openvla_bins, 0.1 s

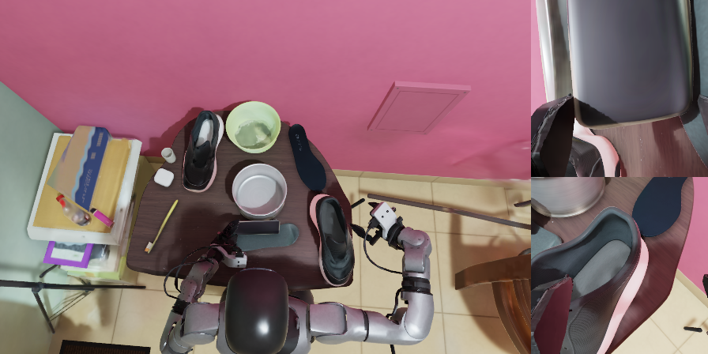R 275 109 981, -58 -33 75, 70 -67 25, 79. L -93 168 1087, 50 -57 65, -11 70 70, 75. Camera 1140, 0 -33 -94

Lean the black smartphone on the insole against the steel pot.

128 128 128 128 128 128 253 129 128 128 128 128 128 185
